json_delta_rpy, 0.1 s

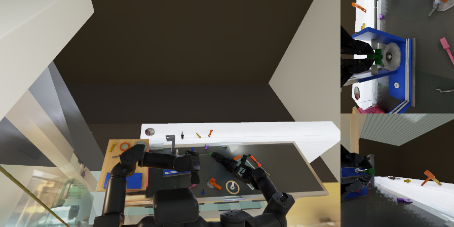R 508 -322 112, 62 78 0, 0 0 -100, 16. L 476 -121 146, 56 7 -82, -11 99 0, 8. Camera -85 24 1179, 68 -4 -73, -3 -100 2

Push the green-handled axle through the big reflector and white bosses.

{"right": {"grip": 0.00}, "left": {"position": {"x": 1.0, "y": -0.2, "z": -0.1}, "grip": 0.00}}
